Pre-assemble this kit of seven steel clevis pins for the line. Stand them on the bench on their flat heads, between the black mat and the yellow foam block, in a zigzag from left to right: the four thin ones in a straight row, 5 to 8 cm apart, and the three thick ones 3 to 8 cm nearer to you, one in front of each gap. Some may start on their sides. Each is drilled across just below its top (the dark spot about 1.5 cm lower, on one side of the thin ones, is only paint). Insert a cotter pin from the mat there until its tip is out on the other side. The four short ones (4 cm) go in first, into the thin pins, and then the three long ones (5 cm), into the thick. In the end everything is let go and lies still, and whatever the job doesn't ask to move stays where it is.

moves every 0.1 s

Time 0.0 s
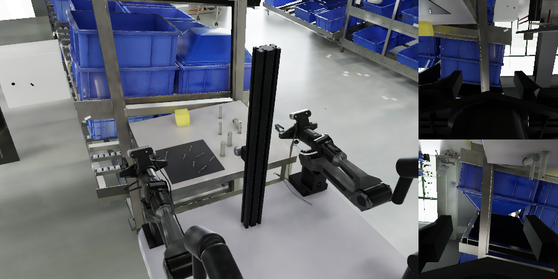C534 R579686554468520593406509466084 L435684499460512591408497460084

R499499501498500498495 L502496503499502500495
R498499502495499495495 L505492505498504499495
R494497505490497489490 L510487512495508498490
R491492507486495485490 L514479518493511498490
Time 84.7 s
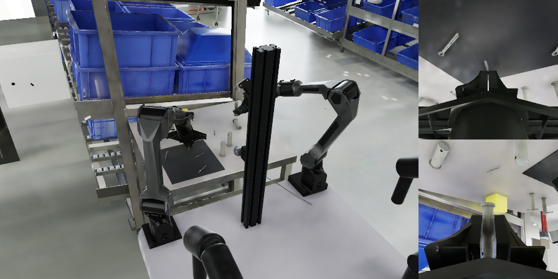C534 R527681569444566550439508421013 L479713557510588547401506512001

R466518495522488511490 L513443514499497485500
R463514484524484513490 L516444513500498484500
R461507470522479517490 L519446511500501483500
R460500461520476520490 L521446511501502482500
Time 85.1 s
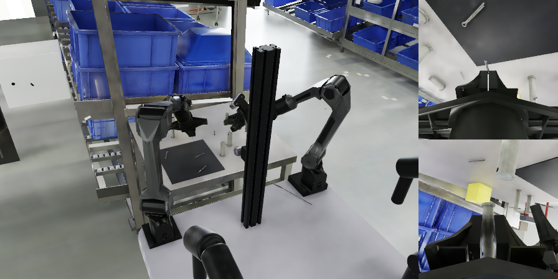C534 R516689563429548551453520414013 L483701560523588542403522507001

R456493456515474522490 L524444509502505481500
R454488454511473523490 L527444508503506481500
R455485459505474522490 L528444506504508480500
R457486464501475521490 L528444504505509480500
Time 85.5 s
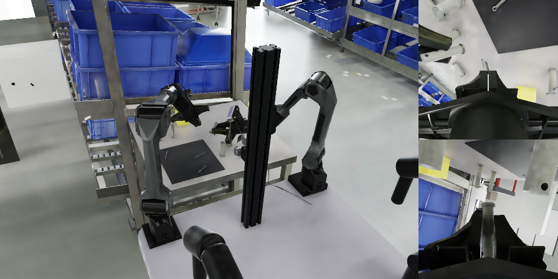C534 R502691550410530531475522406013 L490690562541583538409540511001

R466486472498479517490 L528446502506510481500
R473483479498483515490 L528448500507510481500
R485482488499490511490 L526455498508510483500
R492482495499495509490 L525460496508509485500
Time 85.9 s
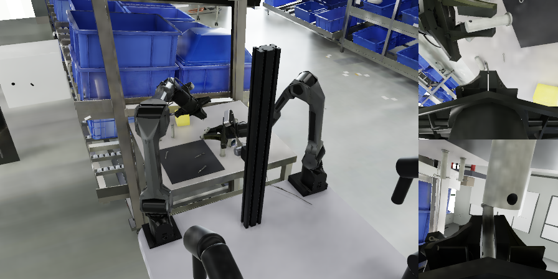C534 R494692544404523515489518402013 L495682562555575536417552519001

R496482499500499508490 L524470493507507488500
R497482500500500507490 L524478491506505489500
R498481500501500507490 L522486489505503492500
R498481500501500507490 L521488489506502493500
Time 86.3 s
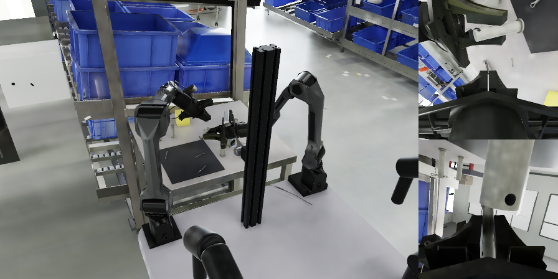C534 R494692543403522513491517402013 L499683560562571533421558523001

R498483501501500506490 L518482491507501494500
R499486501500500505490 L515478493507501494500
R500491501500500503490 L513474496506501494500
R501496501 L512472497506501494500
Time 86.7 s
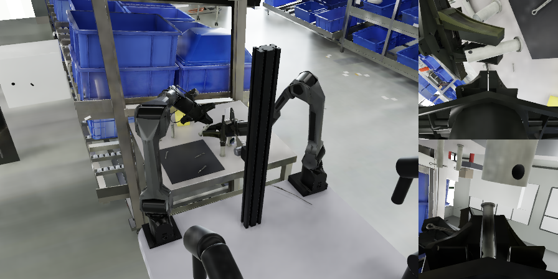C534 R493688543402517513490517402013 L501687558562571534422557523001

L511472498506501494500
L511472497505501494500
L511472497505502494500
L511472497505502494500
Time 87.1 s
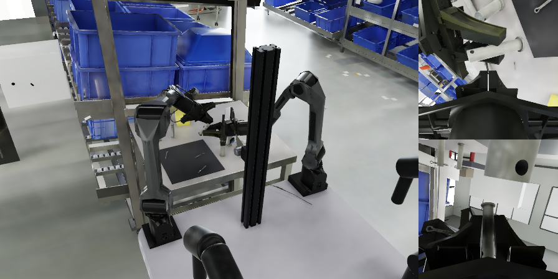C534 R493688544402516513490517402013 L502685558562570535422558524001

L510476497504502496500
L507483498503502497500
L504490499
L501496500
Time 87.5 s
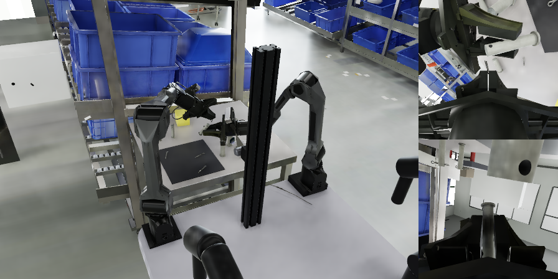C534 R493688544402516513489517402013 L504680558566566536425560527001

hold
hold
hold
R500501500 L499500500500500502500
L499501499499501503500
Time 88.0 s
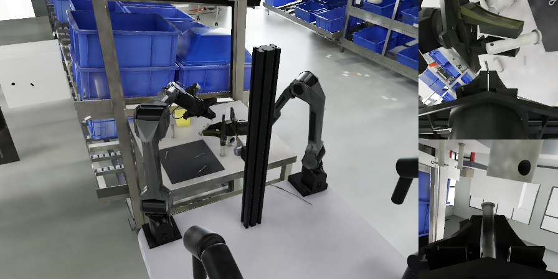C534 R493688544402516513490517402013 L504679558566566536425560528001

R501500502500501500490 L499502497499502506500
R501500504 L499504495498503509500
R501500504 L497505495497503511500
R501500504 L496505495497503512500
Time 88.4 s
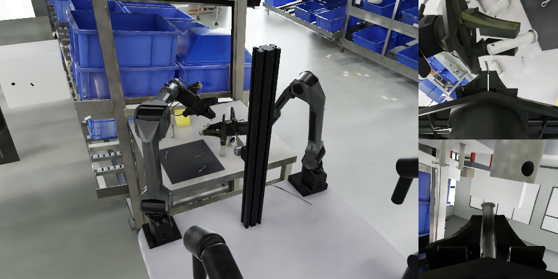C534 R493688544402516514489517402013 L504678556561572533421554530001

R501500503 L495506497497502510500
R501500502 L496508498498501508500
L497508500498500505500
L498508502499499503500
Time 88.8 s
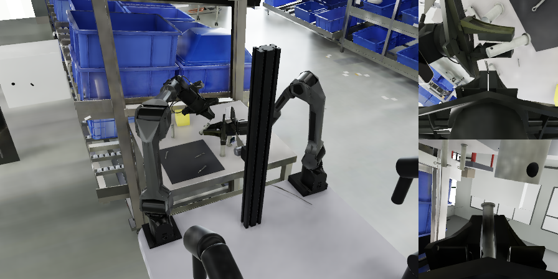C534 R494688545402516514489517402013 L503678555557576531418549531001

L498507503
L498507503
L498507503
L499507503
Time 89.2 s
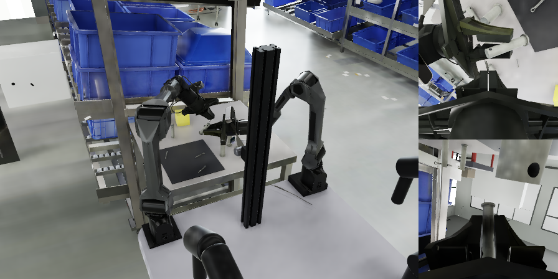C534 R494688545402516514489517402013 L503679555556577531418548531001

L499505503
L499503503
L499502502
hold
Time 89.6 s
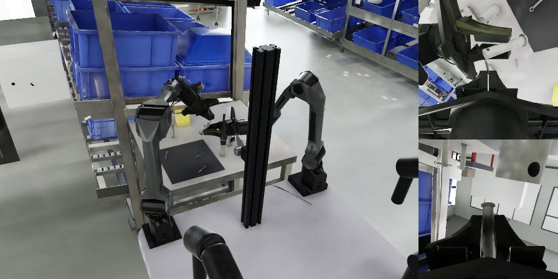C534 R494688545402516514489517402013 L503680556556577531417547530001

hold
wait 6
L500500500
L501501500
hold
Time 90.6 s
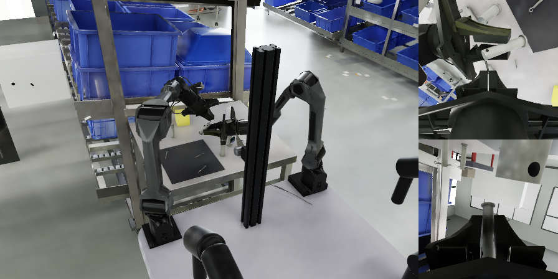C534 R494688545402516514489517402013 L503680556556577531417547530001

hold
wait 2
R502500505500502500490
R504500511500504500490
R503500509500503500490
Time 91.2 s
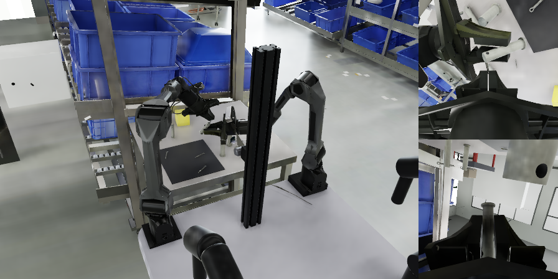C534 R494688546402516515488517402013 L503680556556577532417547530001

R502500506
R501500505
R501501504
R501501504
R501501504
R501501504
R501501504
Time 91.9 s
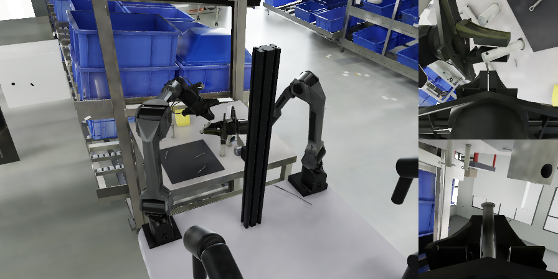C534 R494687546403516516487517402013 L503680556556577532417547530001

R501501503
R501501503
R501501503
R501501503
R501501503
R501501502
R501501502
R501501502
R501501502
R500501502
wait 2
L501499500
L502499502
L502499502
L501499501
hold
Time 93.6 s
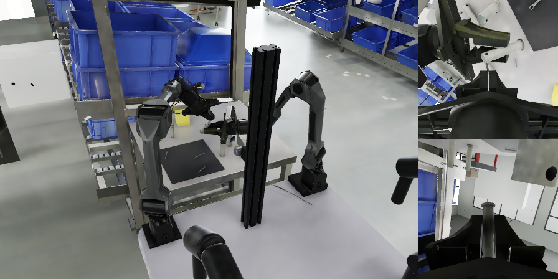C534 R494688547403516516486517402013 L503680557555577532417547530001

hold
L501498500
hold
hold
R499500497 L500498502
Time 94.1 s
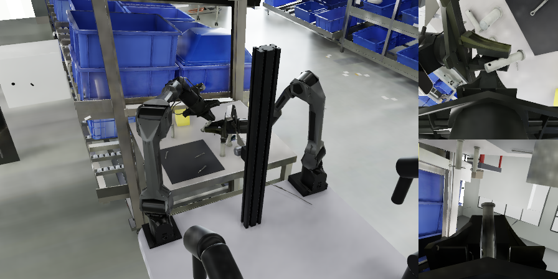C534 R495688550403516520483516403013 L504681555556578529418548530000

R497500491502497499490 L499497506
R497499490502496499490 L498497506
R497499491502497500490 L498497505
R498498493502497500490 L499498505
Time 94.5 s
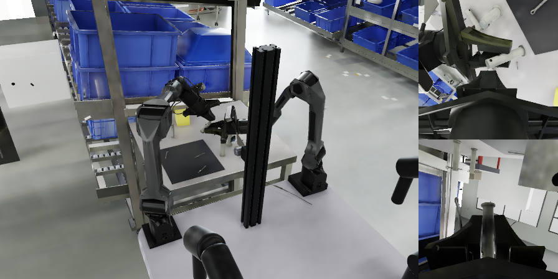C534 R495688549403517519484516403013 L504681555556578530418548530000

R499497495 L499498504
R500497498 L499499503
R500497499
R500497500
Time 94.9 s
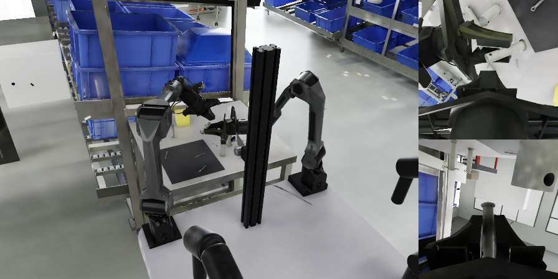C534 R495688548403517517486517402013 L504680556556577531417547530000

R500497500
R500498500
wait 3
L500500501
L500500503
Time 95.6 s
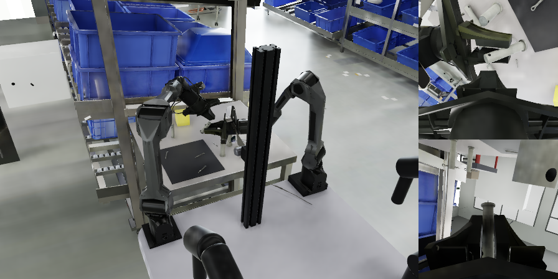C534 R495688548403517517486517402013 L504680556556577531417547530000

R500499502500501500490 L500497507
R500499504 L500495510
R502495514501506497490 L494488511
R504492525502510494490 L489484509499501501500
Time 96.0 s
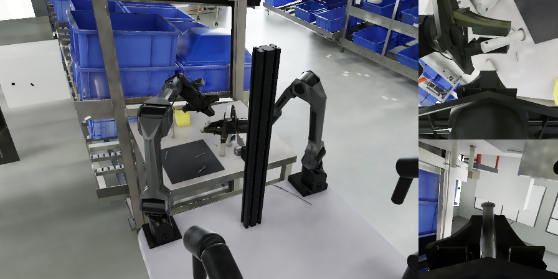C534 R495687549403518519484518403013 L503677561555576533417547530000

R512488542502518490490 L476480499502501503500
R520486555501524487490 L465478490504501505500
R534486562497529484490 L452480473508501508500
R544488563494532483490 L445482460511501511500
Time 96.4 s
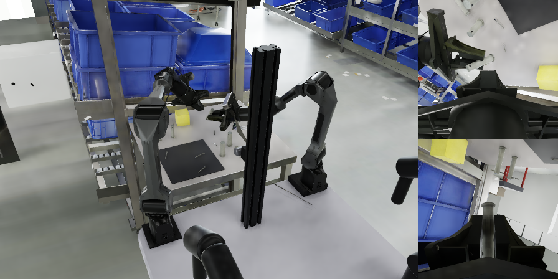C534 R500681562412527539467524409013 L492672561552577537415542531000

R554493551488531482490 L444492447512501514500
R559497538483529482490 L446500443513501515500
R557500515477523483490 L451510441512500517500
R554501498473518485490 L454517441512500518500
